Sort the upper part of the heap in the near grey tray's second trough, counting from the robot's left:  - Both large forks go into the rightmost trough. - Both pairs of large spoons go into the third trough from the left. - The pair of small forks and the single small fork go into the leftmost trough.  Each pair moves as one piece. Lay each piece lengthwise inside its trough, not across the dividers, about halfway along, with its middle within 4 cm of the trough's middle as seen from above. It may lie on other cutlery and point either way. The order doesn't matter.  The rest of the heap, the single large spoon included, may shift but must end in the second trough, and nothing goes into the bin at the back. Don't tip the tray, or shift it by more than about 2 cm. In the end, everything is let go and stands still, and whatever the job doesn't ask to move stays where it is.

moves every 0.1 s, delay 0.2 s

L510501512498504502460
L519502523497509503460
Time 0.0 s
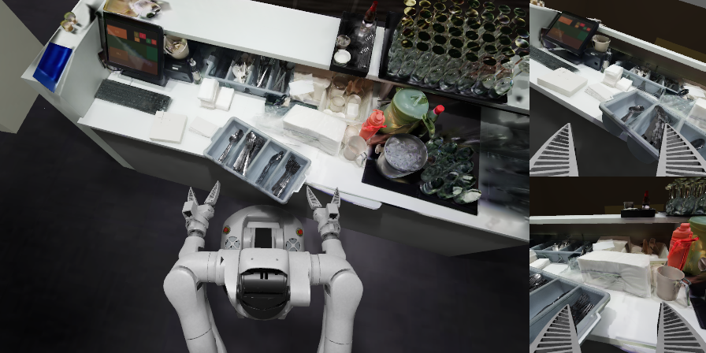C568 R563794353503536593600503496119e537750192 L433793357501537593595470511119e444751195

L523498530497511504460e458552535
L516495521499507503460e464533525
L518495522500508504460
L521500526498510504481
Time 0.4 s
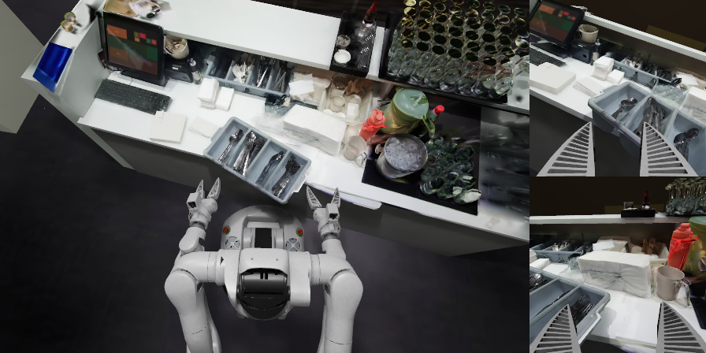C568 R563794353503536593600503496119e537750192 L439795364509541591596474503053e436765204

L524499531497511504500
L515497521498507503500
L514496521499507503500e479523546
L519500526497509504500e476524558
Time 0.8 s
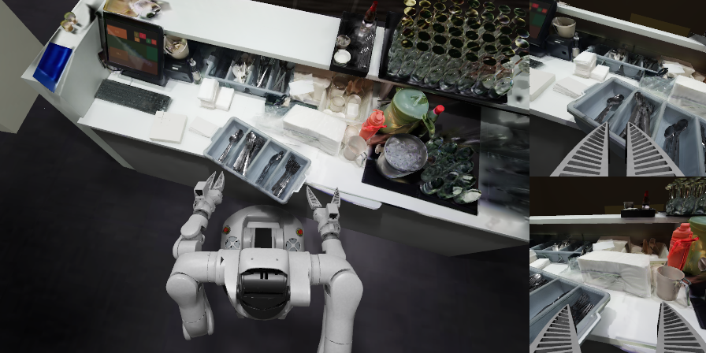C568 R563794353503536593600503496119e537750192 L448795372518545587597479491022e427779222

L521500531497510505500
L512496522499507503500
L510500520498507504500
L516506525497509505500
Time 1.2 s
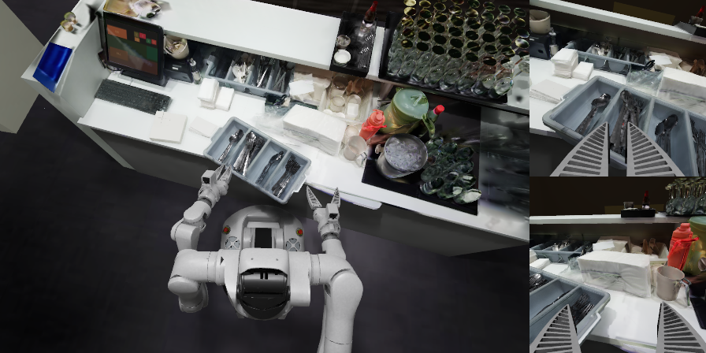C568 R563794353503536593600503496119e537750192 L456795381527549583596482480022e418787243

L515507531497510507500e452485562
L509503521498506505500e465485540
L505503522496504505500
L515510524491506506500
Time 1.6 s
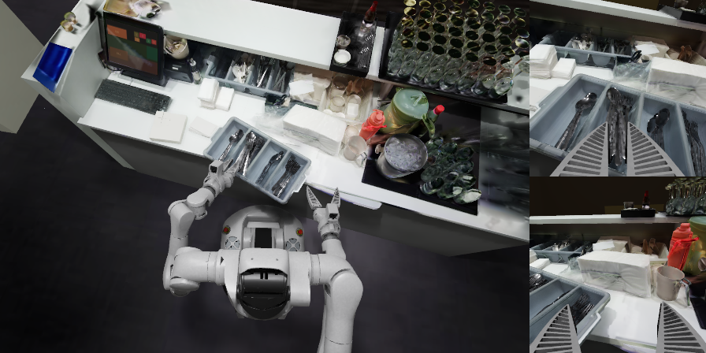C568 R563794353503536593600503496119e537750192 L464798389534554577594485469022e402783262

L506504522495504505500e476476550
L496500520493499506500e473465551
L504506513486497506500
L497504521483494509500e441355587
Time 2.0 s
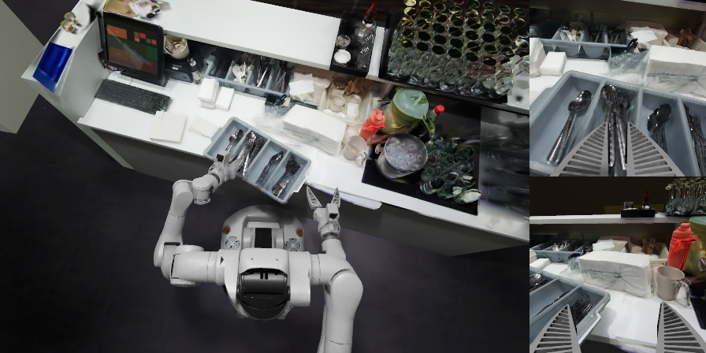C568 R563794353503536593600503496119e537750192 L471801395536564568592488463022e393774283

L481506526482490512500e464339590
L468506533480486513500e493346587
L461505538478483514500e518353583
L459504542476481515500e539364579
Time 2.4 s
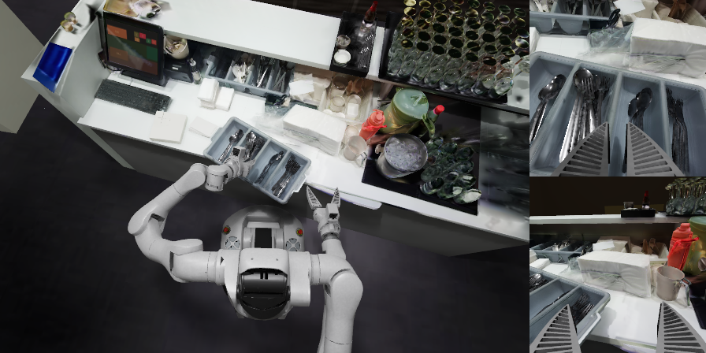C568 R563794353503536593600503496119e537750192 L484807393535577553590486460022e384746308

L459501547476481517500e557376575
L461497549478482517500e570392567
L467490549482484517500e574412554
L478481547488489513500e569436539
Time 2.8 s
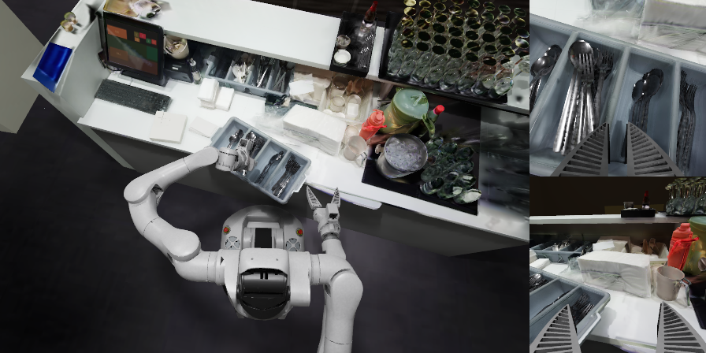C568 R563794353503536593600503496119e537750192 L484816394523592532594487469022e393719329

L495476535498496506500e543462518
L506490515498499502500
L506499506495499502500
L504503504495499503500
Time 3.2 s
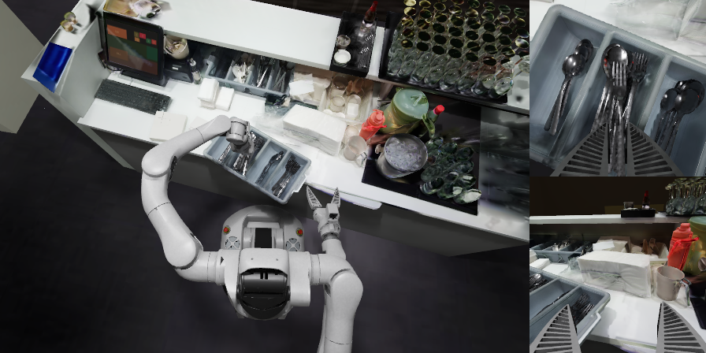C568 R563794353503536593600503496119e537750192 L477813406506598519598497483022e414699342

L504504502495500502500e533489507
L504504502495500502500e536488506
L507495508497499502500
L506499504497500501500
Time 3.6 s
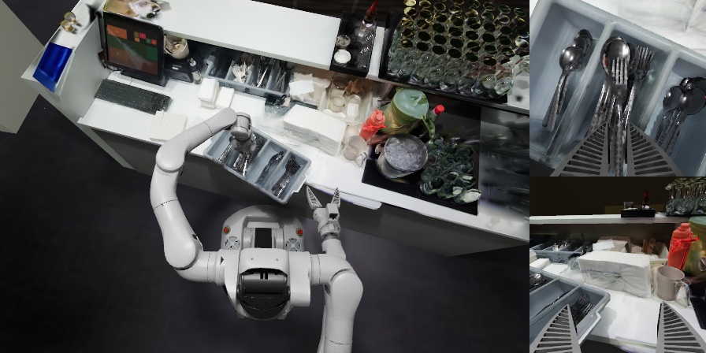C568 R563794353503536593600503496119e537750192 L478816407502599511599500484022e425697345

L502501501
L501501499e509496500
L501501498e506495500
L503496502
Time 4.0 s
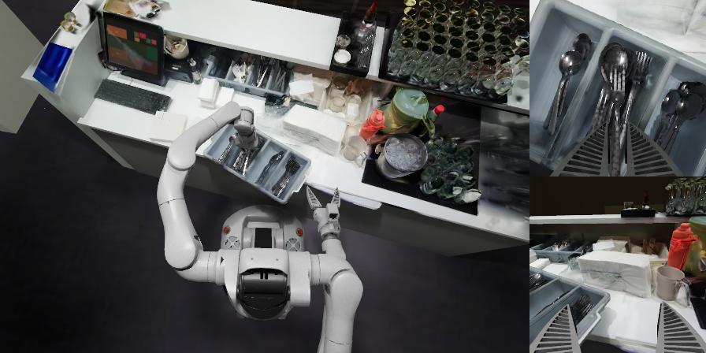C568 R563794353503536593600503496119e537750192 L479816408500600508599501485022e433696346

L503498501
L502499500
hold
hold
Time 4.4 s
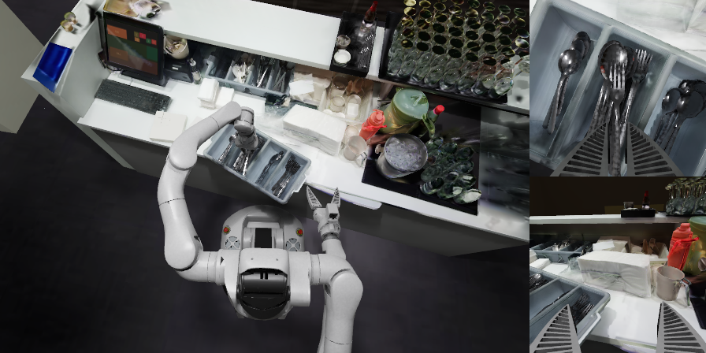C568 R563794353503536593600503496119e537750192 L479816408500600508599501484022e435695346

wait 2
L501506501
L500511502
L498513502
L498511501e509501501
L499509502e510499501
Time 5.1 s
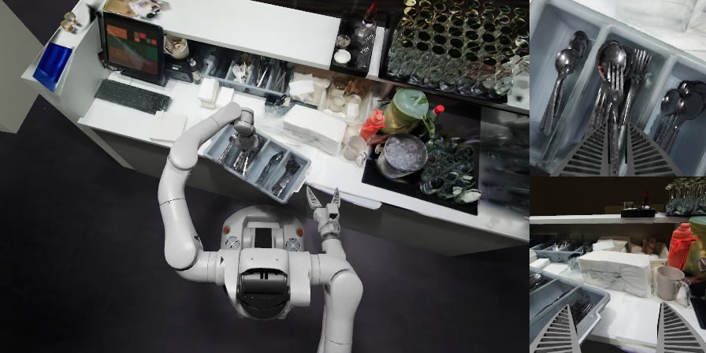C568 R563794353503536593600503496119e537750192 L480818408501600508599500484022e435696346

L503502504
L501504502
L499506502
L498507502
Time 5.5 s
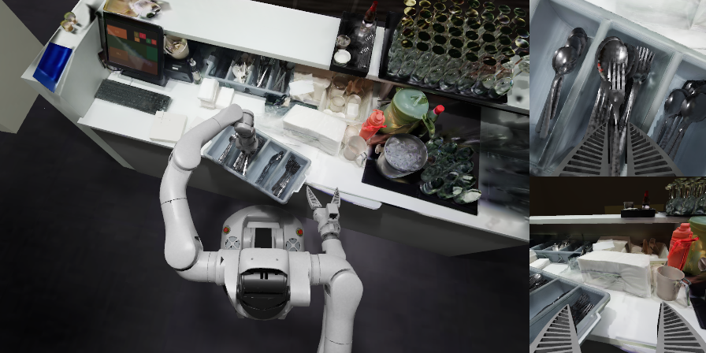C568 R563794353503536593600503496119e537750192 L479821408501600508599500484022e438697346

L499505501
L499503501
L498502502
L498502502
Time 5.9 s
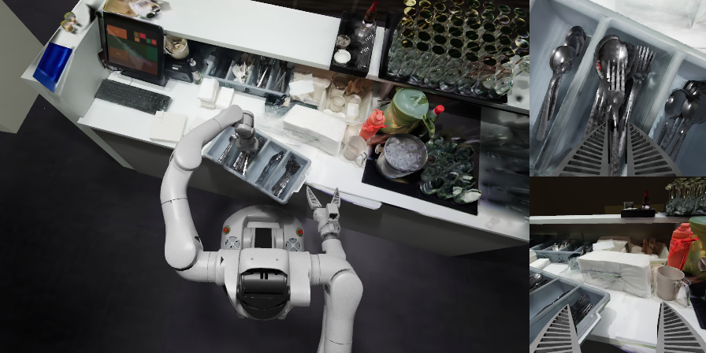C568 R563794353503536593600503496119e537750192 L480822409501600508599500485022e438698346

L498501501
hold
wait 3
L499501500500501501495
L500501500500501500495
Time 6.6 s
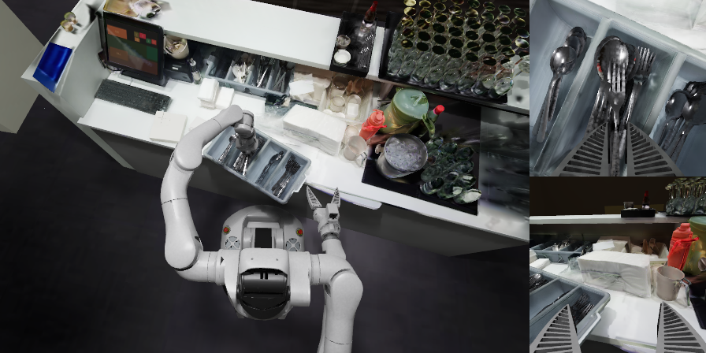C568 R563794353503536593600503496119e537750192 L479823409501600508599500485022e438698346

L500501499500501500491
L500501499500500500492
L500500499500500500494
L499500500500500500495
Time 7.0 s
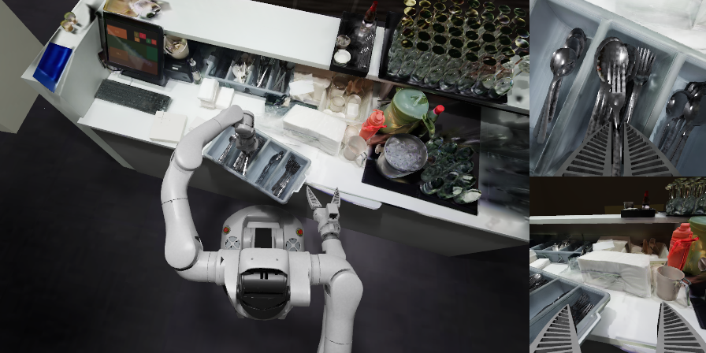C568 R563794353503536593600503496119e537750192 L479823409501600508599500484010e438698346

L499500500500500500495
L499500500500500500495
L499500500500500500495
L500496500500500500505
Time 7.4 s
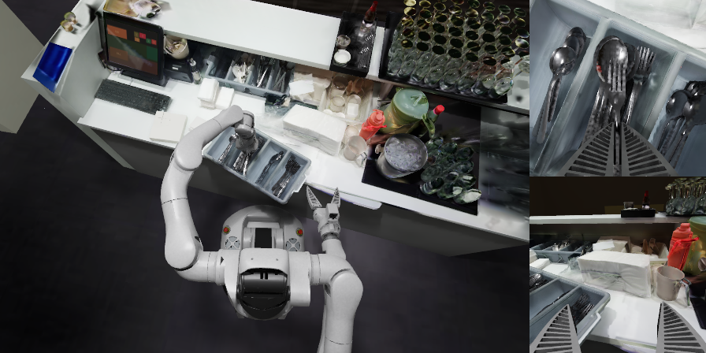C568 R563794353503536593600503496119e537750192 L479823409501600508599500484006e438698346

L500492500
L500484500
L501479499
L501486499
L501494499
L501498499
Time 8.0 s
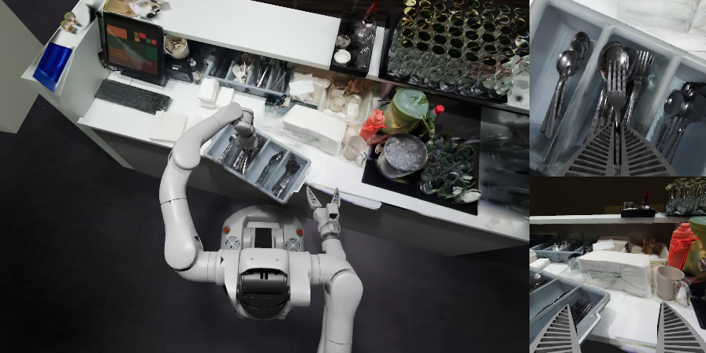C568 R563794353503536593600503496119e537750192 L479817409501600509599501484006e438695346

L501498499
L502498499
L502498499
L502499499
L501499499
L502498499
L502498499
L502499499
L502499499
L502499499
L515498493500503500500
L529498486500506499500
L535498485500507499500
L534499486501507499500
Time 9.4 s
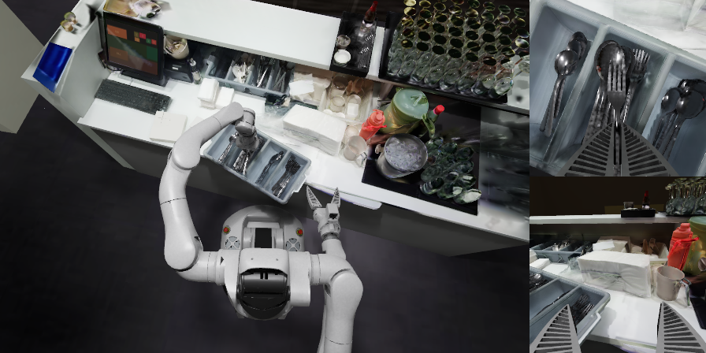C568 R563794353503536593600503496119e537750192 L482817407501600508598501481006e438694346

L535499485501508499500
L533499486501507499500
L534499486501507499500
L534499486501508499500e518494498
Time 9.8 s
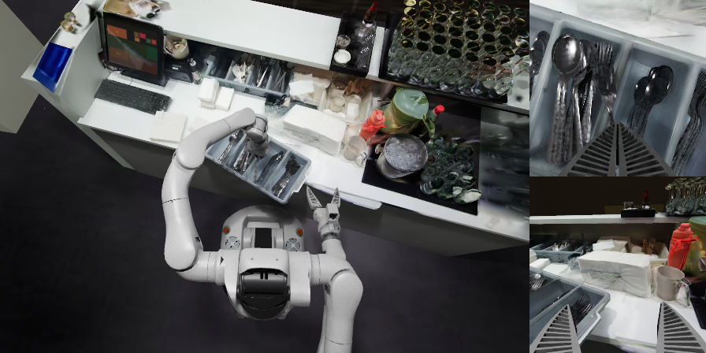C568 R563794353503536593600503496119e537750192 L495817400503600509596499471000e442693345

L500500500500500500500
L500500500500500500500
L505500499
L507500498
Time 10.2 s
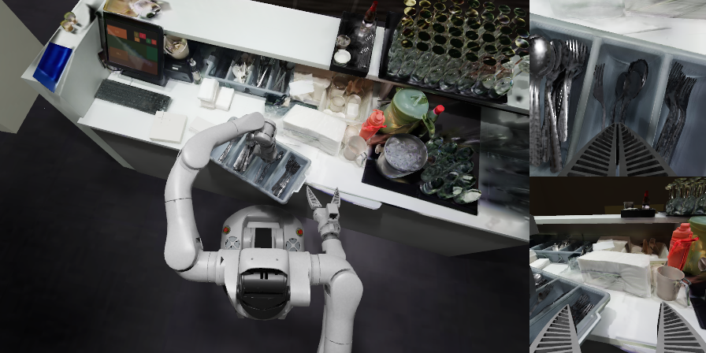C568 R563794353503536593600503496119e537750192 L502817397504600508594499466000e446692345

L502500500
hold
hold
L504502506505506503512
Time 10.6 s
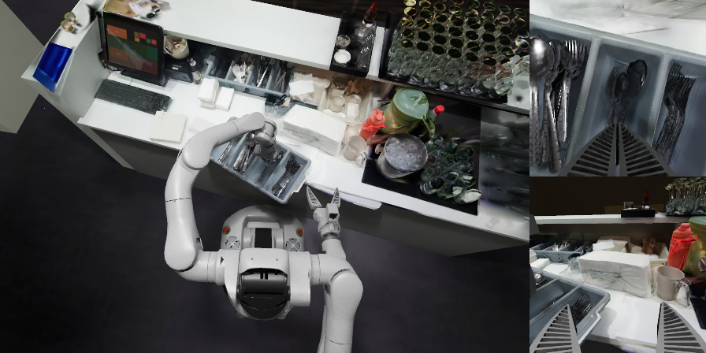C568 R563794353503536593600503496119e537750192 L502817396505600508594499465000e446692345

L507505513510512506512
L511506513512515506507
L511506514512515506500
L510505512510513506500e516496497
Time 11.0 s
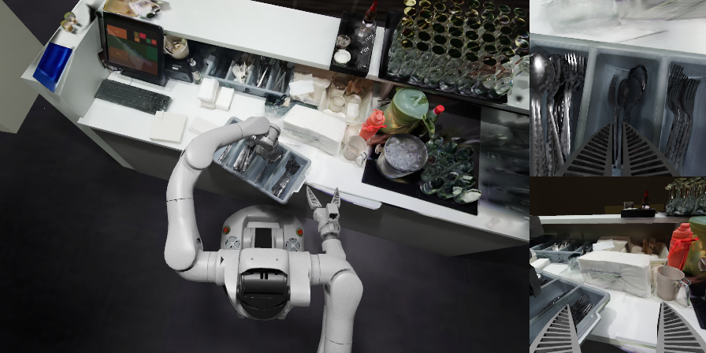C568 R563794353503536593600503496119e537750192 L504819400501598518589508455011e448692344

L508505510509510505500e516495496
L508502509508509504500
L505500505504505502500
L503501504503504502500
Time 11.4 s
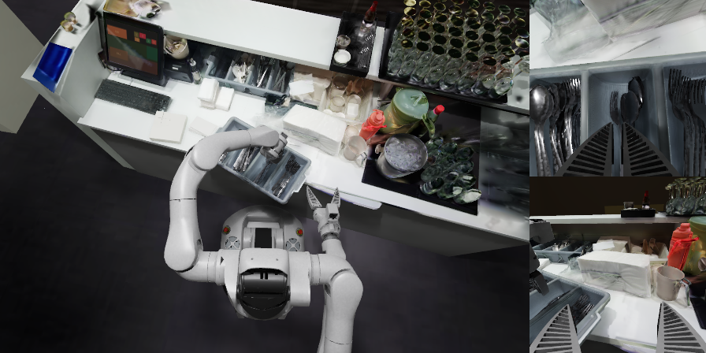C568 R563794353503536593600503496119e537750192 L507821405498595532579521443011e453691343

L502502506504505503500
L504502504504505502500
L504502504504505502500
L503502505504505502500e509497497
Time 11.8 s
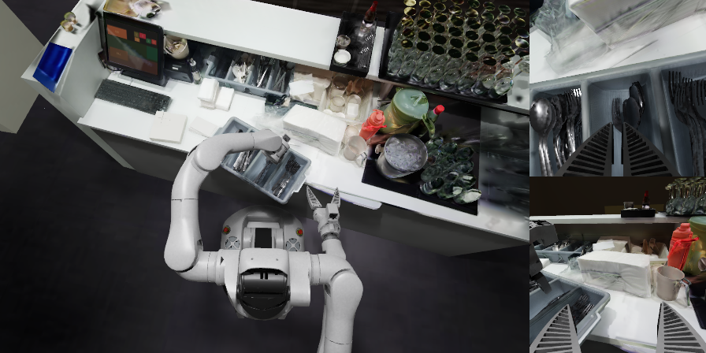C568 R563794353503536593600503496119e537750192 L508821407497593537574527439011e455691343

L504502504504505502500e509497497
L505499504503503501500
L502500501
hold
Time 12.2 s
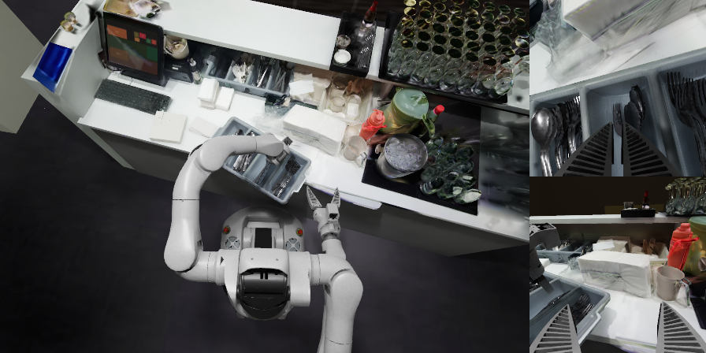C568 R563794353503536593600503496119e537750192 L509822409497591542569532436011e458690342

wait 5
L502506510499500499500
L504512518497501497500
L503517518496501497500
L502517515496501498500
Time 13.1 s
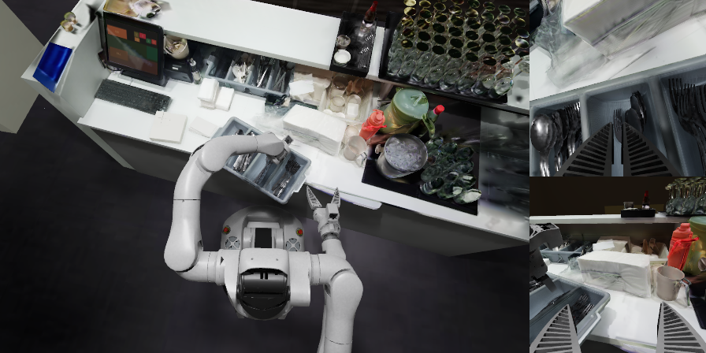C568 R563794353503536593600503496119e537750192 L511823412499591542570531435011e459692342

L501513508496501498500
L500511504
L499511505
L500512503
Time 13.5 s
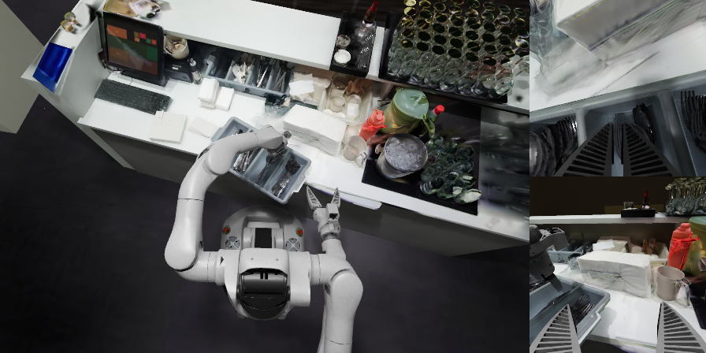C568 R563794353503536593600503496119e537750192 L512828418503592538570526433011e463698342

L500508501
L499507500
L498507500
L498507499
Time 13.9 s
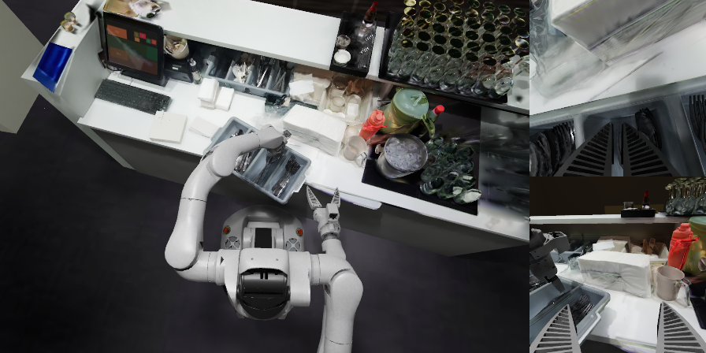C568 R563794353503536593600503496119e537750192 L512831421503592538570525433011e465701342

L499507500
L499507500
L499507500e499509501
L499505499e497507502
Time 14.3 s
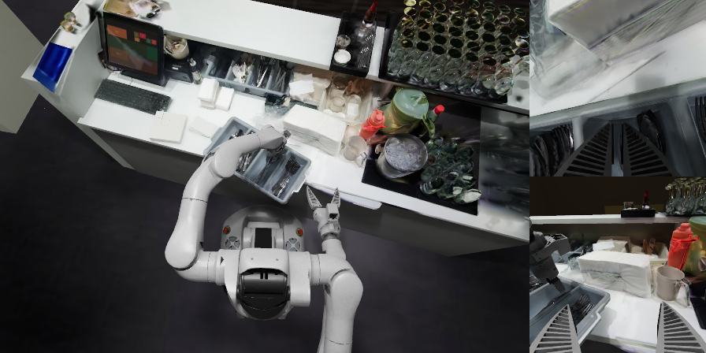C568 R563794353503536593600503496119e537750192 L512833422503592538570525433011e466703342

L496505497
L496502498
L497501499
L498501499
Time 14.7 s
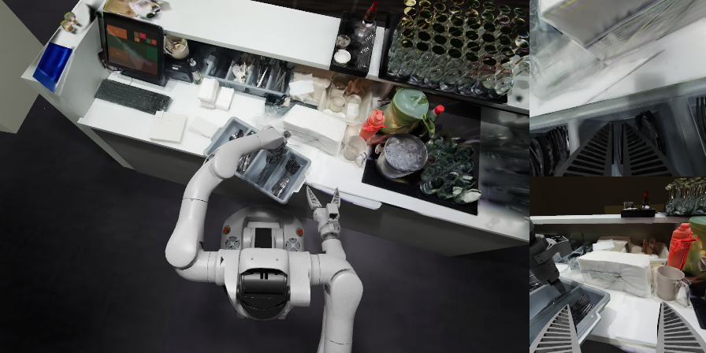C568 R563794353503536593600503496119e537750192 L512835422503592538569525433011e466705342

L499501498
L499501498
L499501498
L499501498
L499500498
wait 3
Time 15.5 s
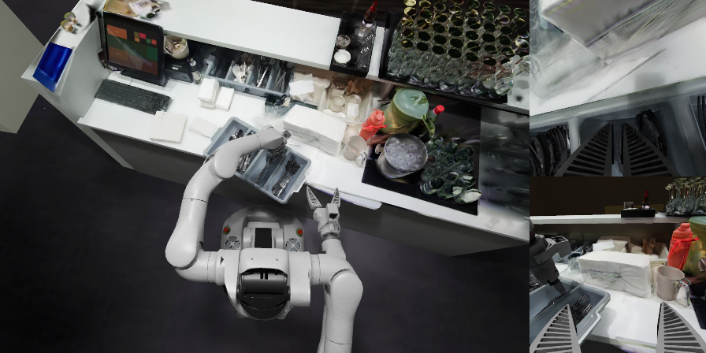C568 R563794353503536593600503496119e537750192 L512835422503593538569525433011e466705342

L498502499
L498504498
L498506498
L498507498499500499500
L500500500500500500500
L500500500
hold
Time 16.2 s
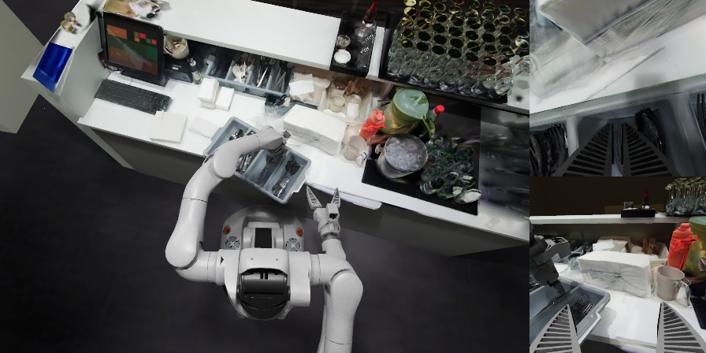C568 R563794353503536593600503496119e537750192 L512836421503593537570524432011e465705342

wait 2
L500501500
L500502500
L500503500
L501504500
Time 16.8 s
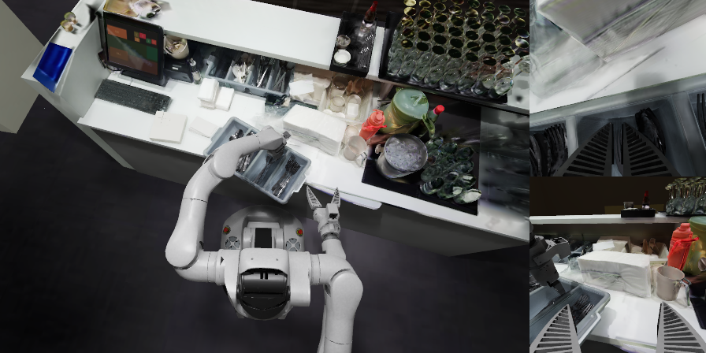C568 R563794353503536593600503496119e537750192 L512836421503593537569525433011e466706342

L501504501
L501504501
L500503500
L500503500
